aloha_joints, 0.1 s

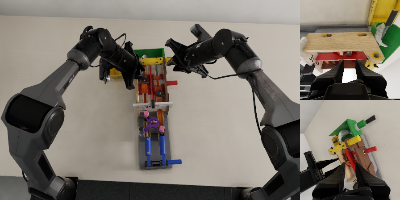R joints 21 106 -89 33 56 30, 387 -38 192, 19 54 -82, -34 -75 -57, 21. L joints -21 111 -87 -32 61 -101, 375 67 147, 5 -50 -87, 99 11 0, 25. Camera -3 12 840, 38 3 -93, 5 -100 -1
[-0.372, 1.946, -1.524, -0.553, 1.067, -1.765, 0.26, 0.370, 1.849, -1.561, 0.583, 0.980, 0.520, 0.22]

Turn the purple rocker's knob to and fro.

[-0.427, 1.896, -1.505, -0.499, 1.085, -1.647, 0.33, 0.370, 1.849, -1.561, 0.583, 0.980, 0.520, 0.22]
